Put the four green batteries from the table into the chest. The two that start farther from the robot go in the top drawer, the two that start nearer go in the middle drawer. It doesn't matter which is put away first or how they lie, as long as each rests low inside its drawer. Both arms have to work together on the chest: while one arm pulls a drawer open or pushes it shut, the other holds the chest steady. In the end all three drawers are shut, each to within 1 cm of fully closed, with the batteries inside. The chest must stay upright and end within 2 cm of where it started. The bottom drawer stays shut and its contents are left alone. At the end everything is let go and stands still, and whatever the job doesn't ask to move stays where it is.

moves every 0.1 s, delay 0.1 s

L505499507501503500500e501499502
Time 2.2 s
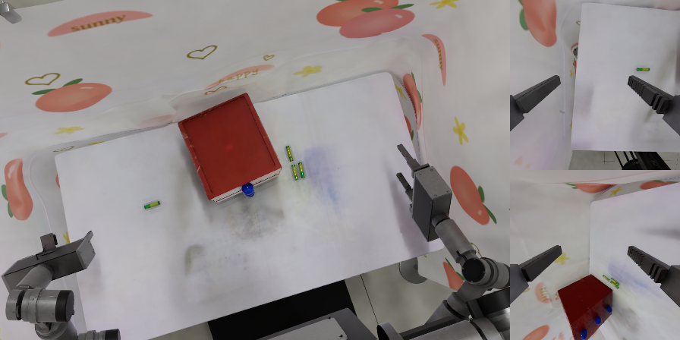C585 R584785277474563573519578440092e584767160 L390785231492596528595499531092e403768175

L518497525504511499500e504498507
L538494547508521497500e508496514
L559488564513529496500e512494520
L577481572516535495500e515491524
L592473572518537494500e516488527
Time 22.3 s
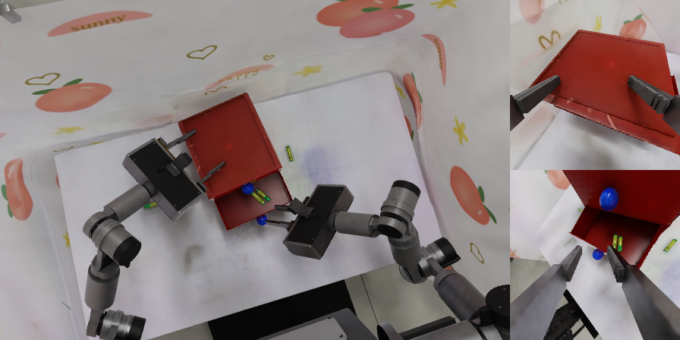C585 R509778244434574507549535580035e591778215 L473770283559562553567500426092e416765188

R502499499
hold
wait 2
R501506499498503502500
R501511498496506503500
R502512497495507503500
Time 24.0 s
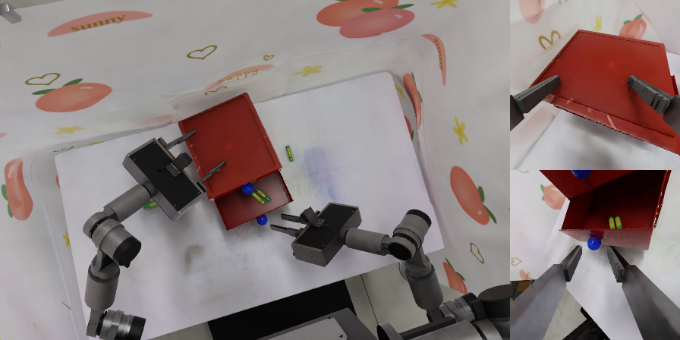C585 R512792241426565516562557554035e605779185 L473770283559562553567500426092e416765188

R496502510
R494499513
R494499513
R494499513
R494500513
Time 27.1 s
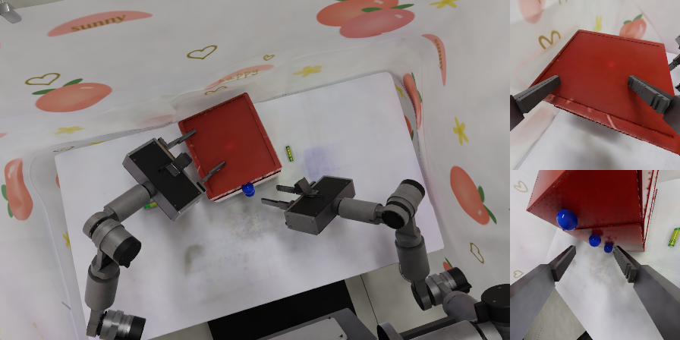C585 R507787258425564518563559551052e595780197 L473770283559562553567500426092e416765188

R480469494491518516500e473491450
R491485497495510508500e486494473
R498497499
hold
hold
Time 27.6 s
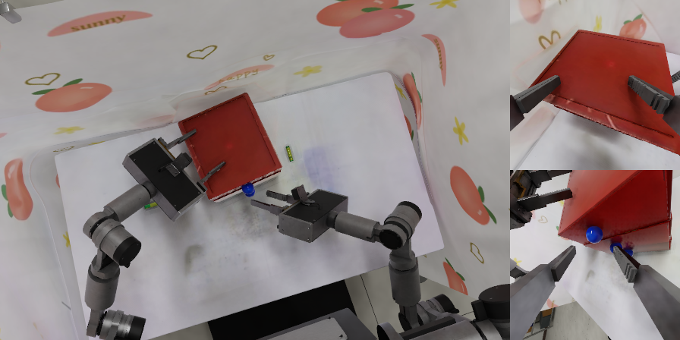C585 R501778255420554526560571536052e589777183 L473770283559562553567500426092e416765188

hold
R499499502501505501500
R497498504503510502500
R496497502503512502500
R497497503503512502500
R494501504502506501500
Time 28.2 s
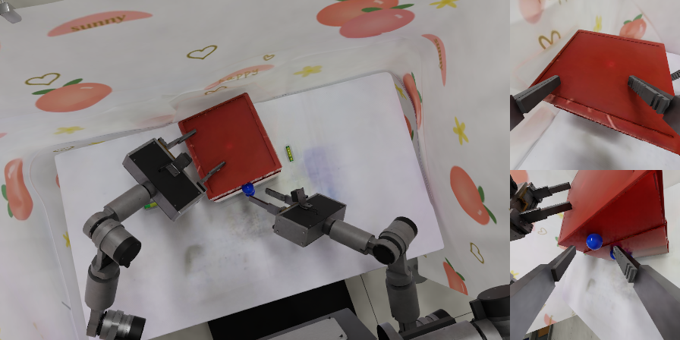C585 R500777258424551541564571529052e588775176 L473770283559562553567500426092e416765188

R490506504
R489507506
R489506506
R490506506
R492504504
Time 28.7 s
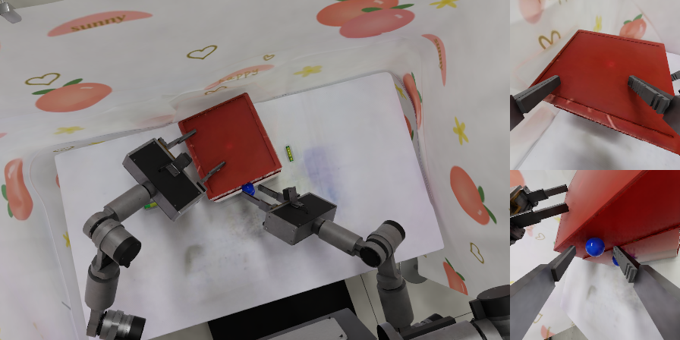C585 R495781260425550542564572528052e586774173 L473770283559562553567500426092e416765188

R495503503
R498501502500500500460
R499500501500500500460
R499500500500500500460
R500499500500501501472
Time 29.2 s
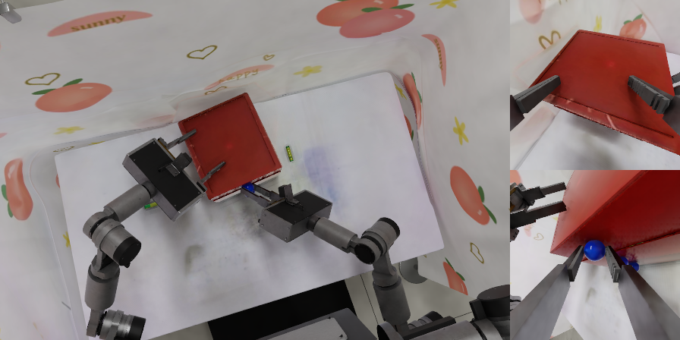C585 R494782261425551542564571529029e585774174 L473770283559562553567500426092e416765188

R500499500500501501473
R500500500499500500473
R500500500499500500473
R502500494
R505500489
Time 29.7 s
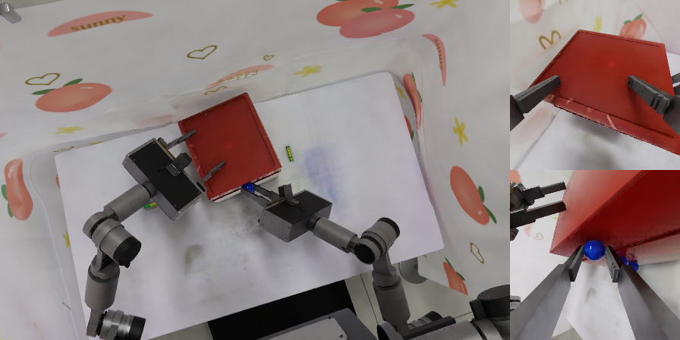C585 R494782261425550543564571529029e585774173 L473770283559562553567500426092e416765188

R506500487500501500490
R506500486
R506501486
R506501487500500501490
R506500487
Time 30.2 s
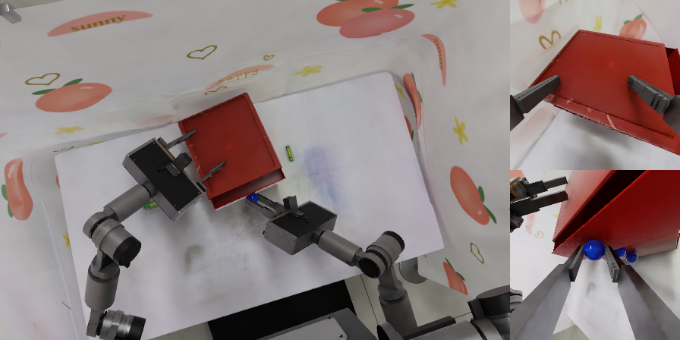C585 R497782254425550544564571529029e590772166 L473770283559562553567500426092e416765188

R505500487501501500490
R505500488
R506501487
R506501486
R506500487
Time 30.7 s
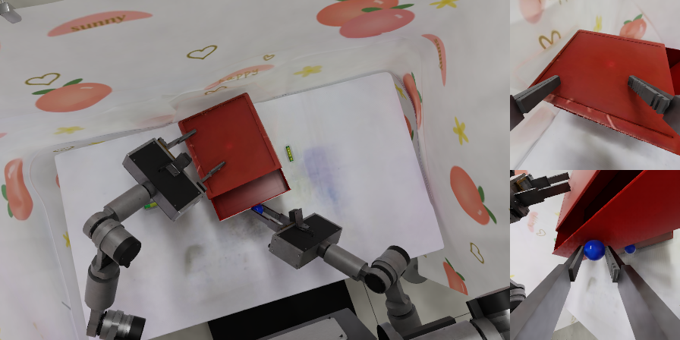C585 R500782247425549545564571528029e596769158 L473770283559562553567500426092e416765188

R506500487501500500490
R506500487
R506501487
R505501488500501500490
R503500493
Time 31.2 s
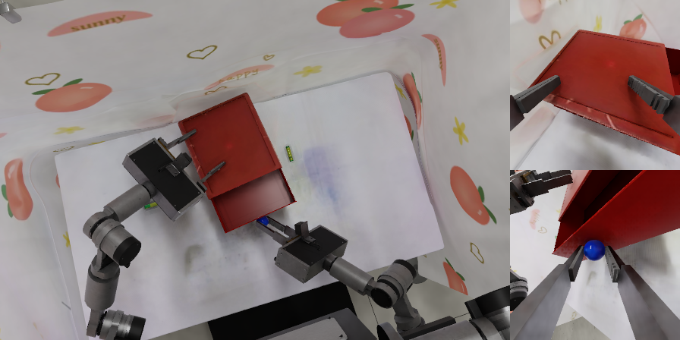C585 R503782241426549546564571528029e601766152 L473770283559562553567500426092e416765188

R502500494
R503500494
R502500496500500500524
R500500499500499500524
R500500500501499500520
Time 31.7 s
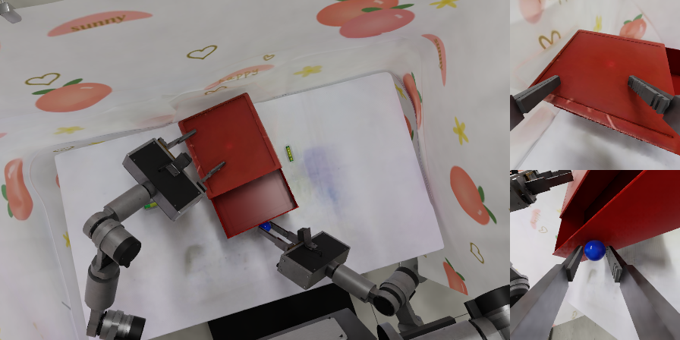C585 R504781238425548546564572528045e604764149 L473770283559562553567500426092e416765188

R500501500501500499507
hold
hold
hold
R505497497 L500494500500500500460
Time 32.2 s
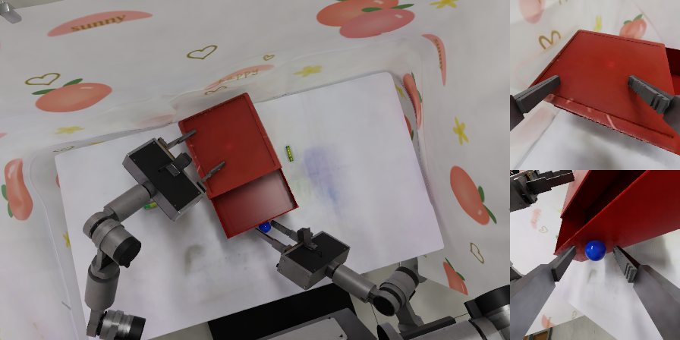C585 R504781239426548546564572528052e604764149 L473770283559562553567500426092e416764188

R509493495 L500488500500500500460
R510492494 L500486500500500500460
R510492494 L500485501500500500472
R509492493 L500485501500500500485
R509493494 L501485501501500500494
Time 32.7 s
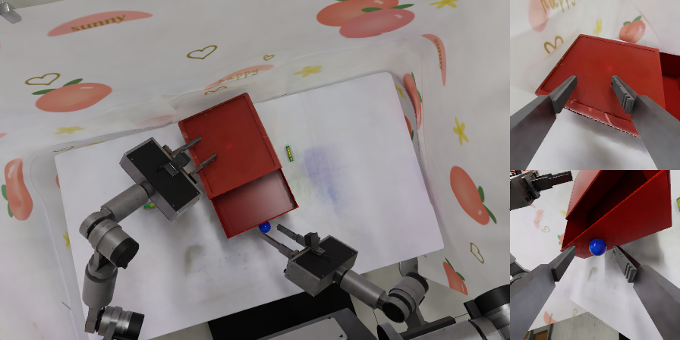C585 R508777236425548546564571529052e607762147 L473765283558563552567500426044e416762190

R506497497 L501491500
R502500499 L500497500
hold
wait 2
L483505493498503506500e485494503
L450513478495507518500e458482506
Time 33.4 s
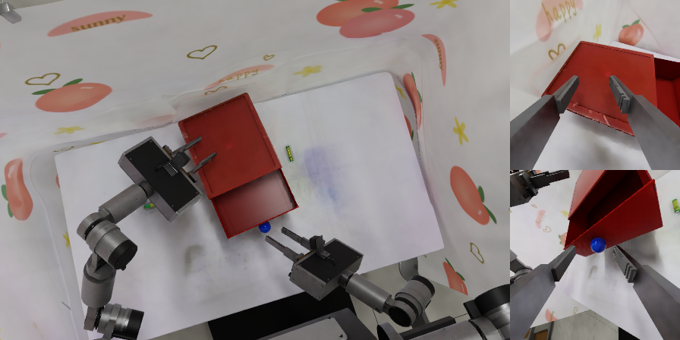C585 R510776235425548546564571529052e609761146 L471764281557565550565501424041e413760192

L440512475494507520500e452478505
L467504488497504510500e475488503
L492500498
hold
hold
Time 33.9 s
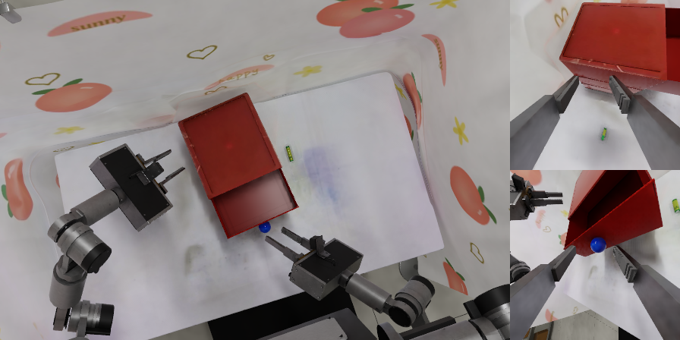C585 R510776235425548546564571529052e609761146 L455766276548576544559509420041e401755194

hold
L497517496497502505500e499501499
L487560484490507516500e496501497
L471601467482513527500e493502495
L454615452477516532500e491503494
L447599447478516529500e492502494
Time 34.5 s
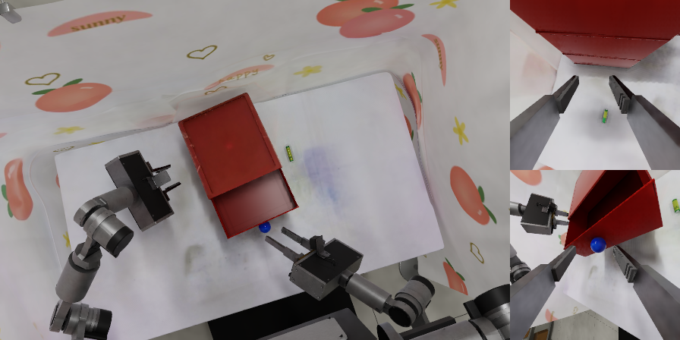C585 R510776235425548546564571529052e609761146 L444802264523596517542506409041e400755192

L459561461485511519500e495501496
L482523484493504508500e499500499
L496504497
hold
hold
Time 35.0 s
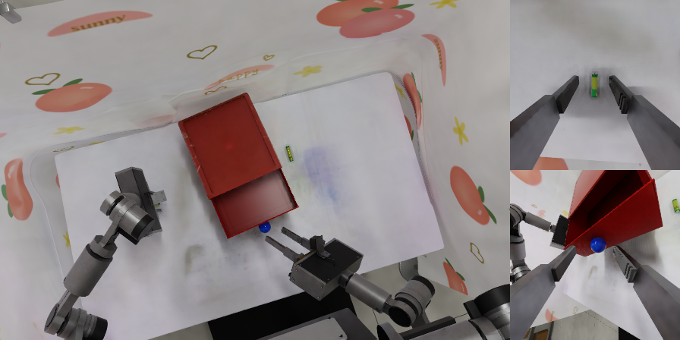C585 R510776235425548546564571529052e610759144 L434818253507600502533499405041e398756191

hold
R517520510499505495500e506495495
R559561526500516484500e516481482
R593584527502521475500e525468473
R581565513503515478500e521472478
R537527502502505490500e510486490
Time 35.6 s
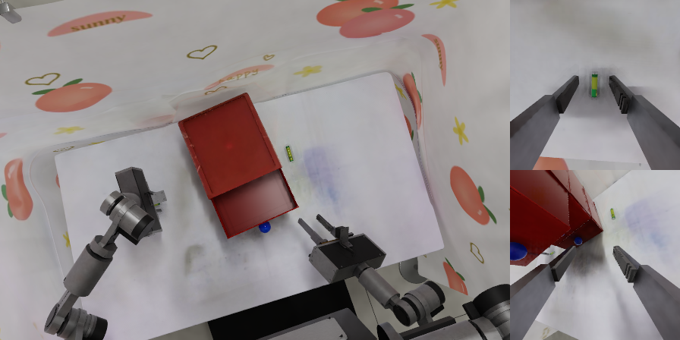C585 R540803243455564562586550512052e615753139 L434818253507600502533499405041e398756191

R507505500
hold
hold
hold
R498503505502499499500e498504503
R492512518506497495500e494517514
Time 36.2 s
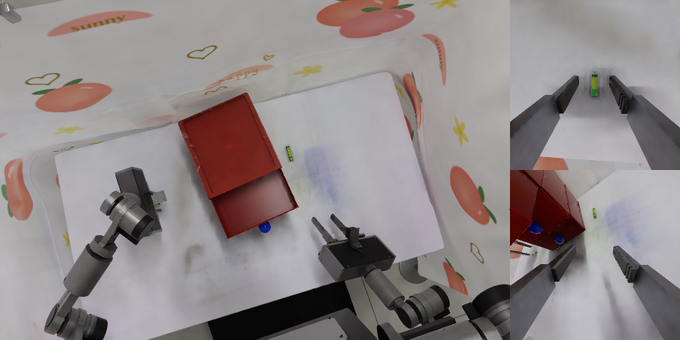C585 R541804244455564563587548513052e616753140 L434818253507600502533499405041e398756191

R484521535512493491500e489532528
R477524550517490487500e485540541
R472522561520489485500e482542551
R469516565522488484500e481539556
R470509562520489485500e482531555
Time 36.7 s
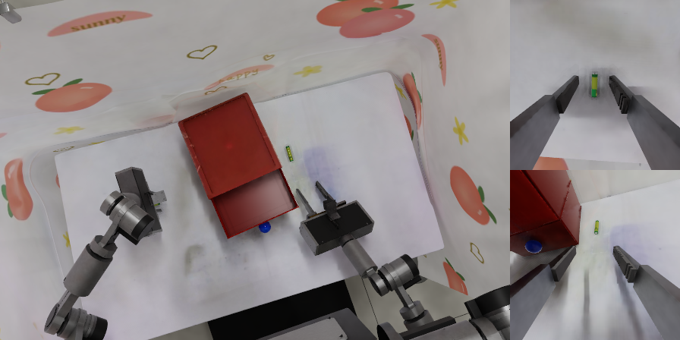C585 R529816270458554573590518539052e610768157 L434818253507600502533499405041e398756191

R475503551516491488500e485522546
R484499532511494492500e490512529
R494499513504498497500e496504511
R499499503
hold
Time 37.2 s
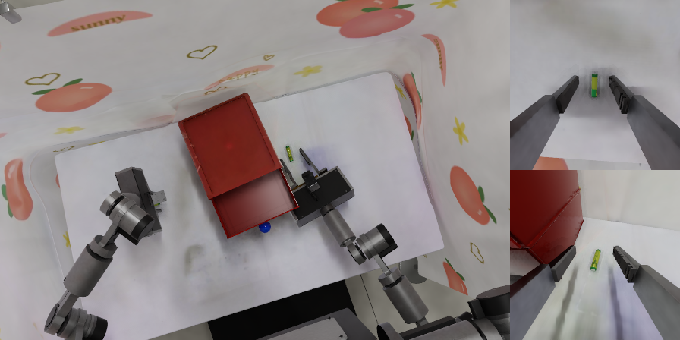C585 R523817284457547577587499549052e605776172 L434818253507600502533499405041e398756191

hold
hold
R500506501500500500483 L500506500
R499512502500500500483 L498512500500501500500
R499514502500500500490 L498514500
R500513502 L499513499500501500500
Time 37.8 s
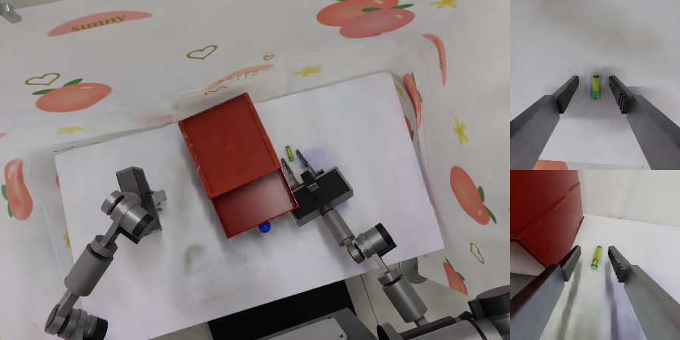C585 R522821285457547577587500549037e604776173 L433822254507600502532500405041e398757190

R500509502 L499509499
R500506501 L499507500
R500505501 L500506500
R500503500500500500465 L500503500500501500460
R500501500500500500465 L500501500500501500460
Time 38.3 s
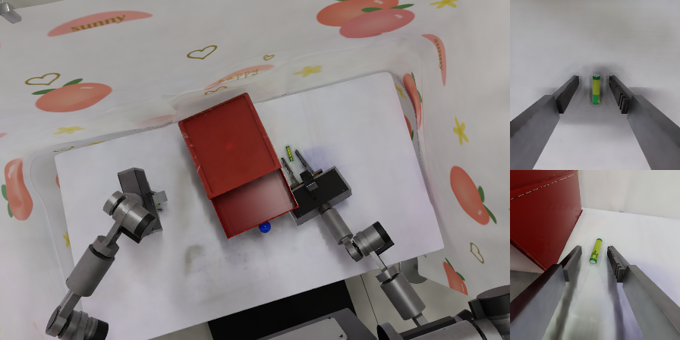C585 R522824285457547577587500549026e604777174 L433825253507600502531500405031e398758189

R500500500500500500475 L500500500500500500469
R500500500500500500488 L501500500500500500482
R500500500500500500491 L500500500500500500491
R500500500500500500491 L500500500500500500491
R500500500500500500491 L500500500500500500491
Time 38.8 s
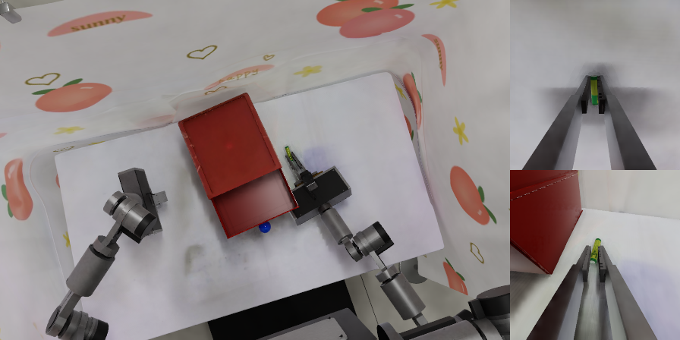C585 R522824285457547577587500549010e604777174 L433825253507600502530500405009e398757190

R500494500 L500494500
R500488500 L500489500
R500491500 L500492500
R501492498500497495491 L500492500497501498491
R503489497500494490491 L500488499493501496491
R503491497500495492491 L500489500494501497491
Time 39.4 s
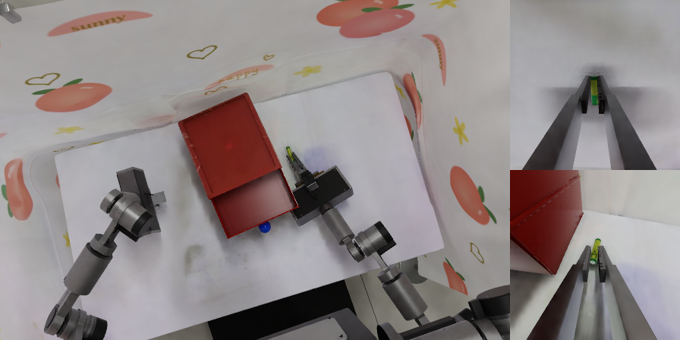C585 R523820285457550575585493552010e606777175 L433821252510599497529494405009e398755192

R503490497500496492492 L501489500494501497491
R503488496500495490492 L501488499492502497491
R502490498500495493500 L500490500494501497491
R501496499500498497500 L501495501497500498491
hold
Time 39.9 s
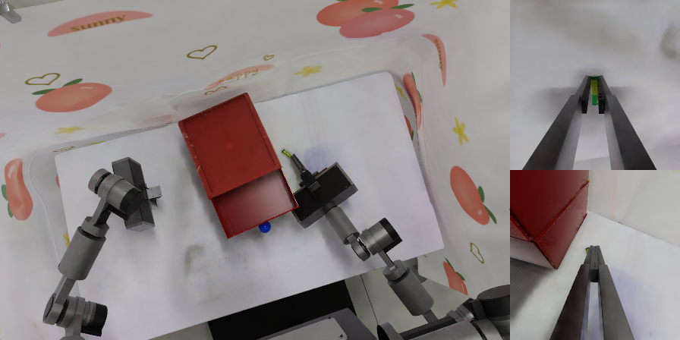C585 R524815283459555572580483558000e608778179 L433816252514598486527483405009e400750198

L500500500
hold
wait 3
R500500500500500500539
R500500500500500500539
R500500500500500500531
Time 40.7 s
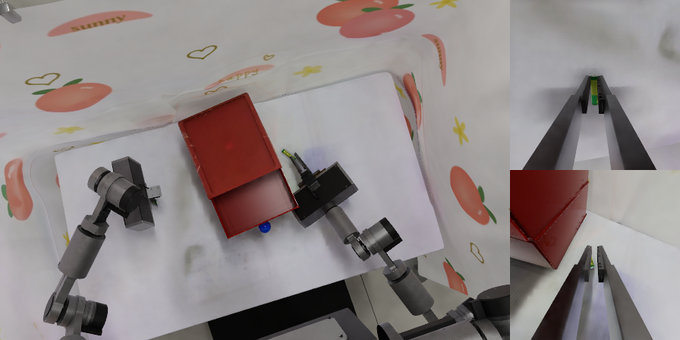C585 R524815284459555572580483558021e608778179 L433816252514598486527483405009e400750198

R500500500500500500518
R500500500500500500505
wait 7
R501500500e500500500
R503500501500498497500e498500500
R505500502500496493500e496500501
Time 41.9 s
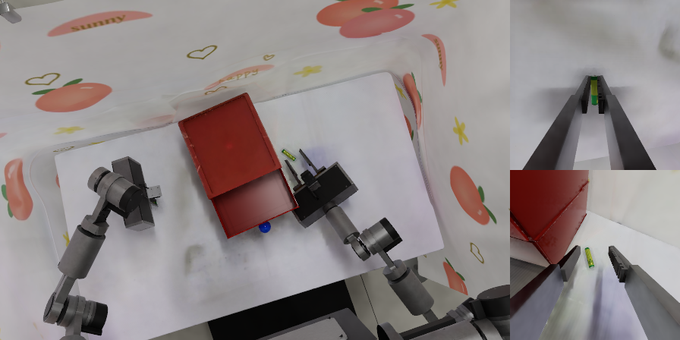C585 R525815283459556572578481559039e608778179 L433816252514598486527483405009e400750198

R507500502499495491500e494501502
R507499500499493490500e494500502
R507498499499491490500e494500502
R506497498499490490500e493500502
R505496497500489490500e492500502
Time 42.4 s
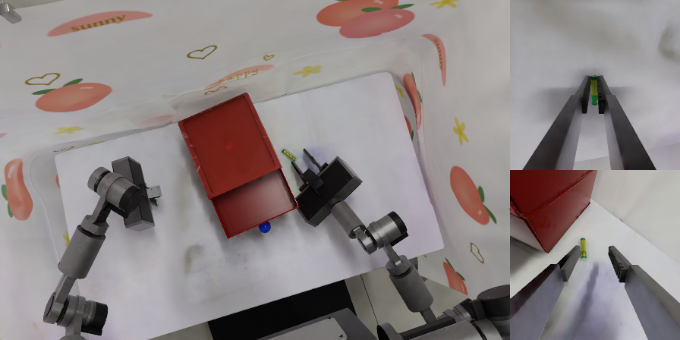C585 R528815283461565565563468571039e605778180 L433816252514598486527483405009e400750198

R503496496500488491500e493500502
R502496494500488492500e494500502
R501495495500489494500e495500502
R500496496500492496500e496500502
R500497497500496498500e497500501
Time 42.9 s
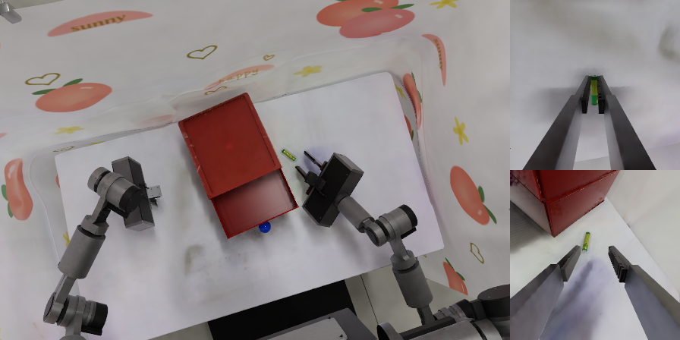C585 R529813280457571557543461581039e602779181 L433816252514598486527483405009e400750198

R500499499e499500500
hold
hold
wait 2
R497508504493501502500e496502514
R488521511478503508500e485505544
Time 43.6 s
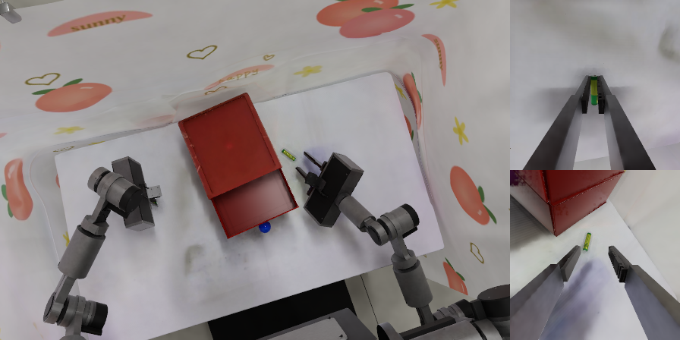C585 R529814281456572553542464583039e600779186 L433816252514598486527483405009e400750198

R477517515469503514500e477503564
R477502512475502513500e481499554
R488496506489501506500e491498526
R497497502
hold
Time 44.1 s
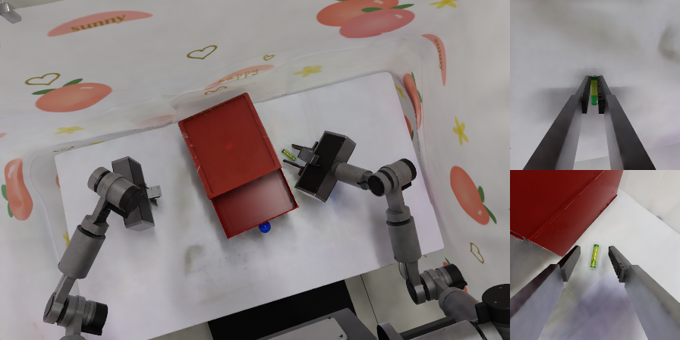C585 R521818285446579530548500588039e594780203 L433816252514598486527483405009e400750198

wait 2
R500503500
R500506500
R500507500
R500507500
R500506500
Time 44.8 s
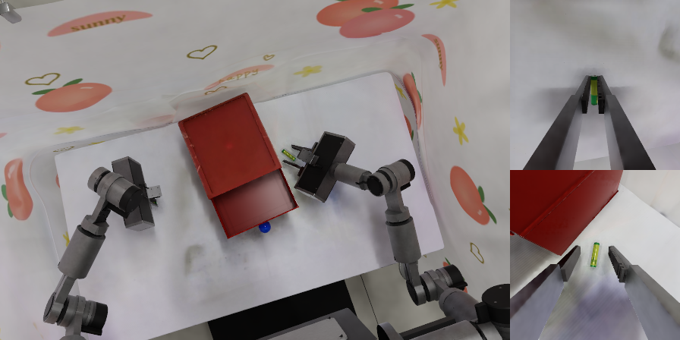C585 R521820285446579530549500587039e594780203 L433816252514598486527483405009e400750198

R500505500
R500504499
R500504499
R500504500
R500503500
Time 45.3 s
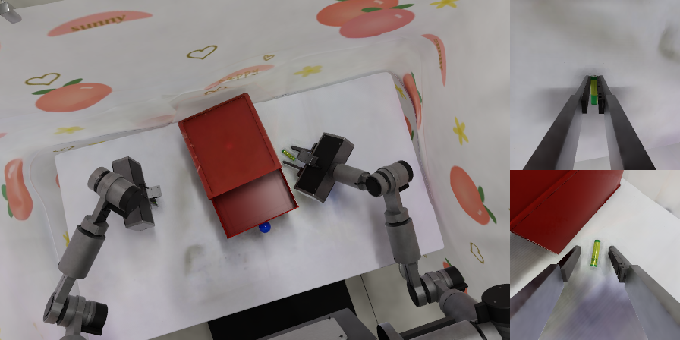C585 R521823285446579530549500587039e594780202 L433816252514598486527483405009e400750198

R500503500
R500504500
R500504500
R500503500
R500503500
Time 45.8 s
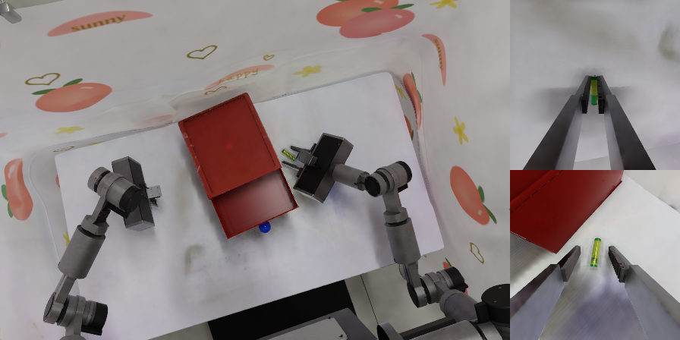C585 R521824285446579530549500587039e595780201 L433816252514598486527483405009e400750198

R500503499
R500503499
R500503500
R500503500
hold
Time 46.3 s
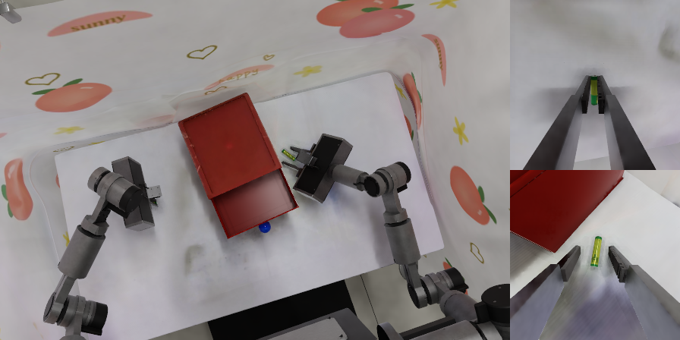C585 R521825285446579530549500587039e595780201 L433816252514598486527483405009e400750198

hold
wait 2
R501502501
R502503501
R501502500500500500461
R500500500500500500461
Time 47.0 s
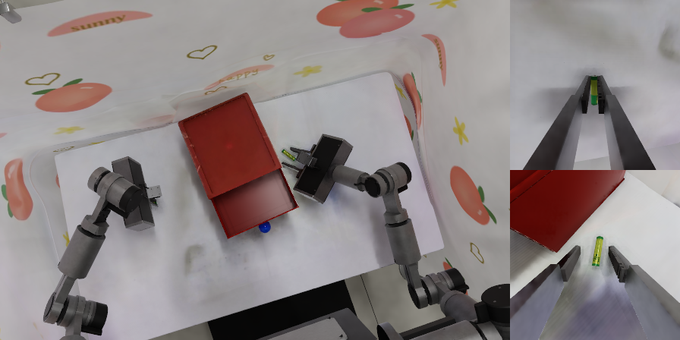C585 R521825285445578530548501587029e595780201 L433816252514598486527483405009e400750198

R500500500500500500471
R502504500500500499484
R501500500500500500492
R501501499500500500492
R501501500500500500492
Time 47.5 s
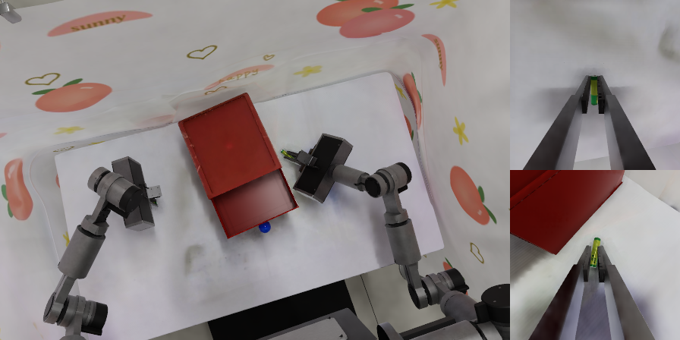C585 R521824285445578530549500587009e595780201 L433816252514598486527483405009e400750198

hold
hold
R501501499500500499515
R501501499500500499515
R500501500499500500510
hold
